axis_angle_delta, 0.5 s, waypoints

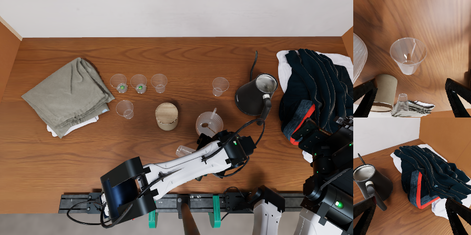R 205 -380 270, 73 -47 -49, -54 -84 -1, 95. L 156 -33 105, 15 28 -95, -88 47 0, 94. Camera 60 32 786, 33 -1 -94, 0 -100 0

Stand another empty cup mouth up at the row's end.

right position: -0.5 -0.7 0.0; rotation: 0.07 0.16 -0.98 2.9; gripper: 9.5
left position: 0.8 0.4 -0.6; rotation: 0.58 -0.18 -0.79 3.6; gripper: 9.5
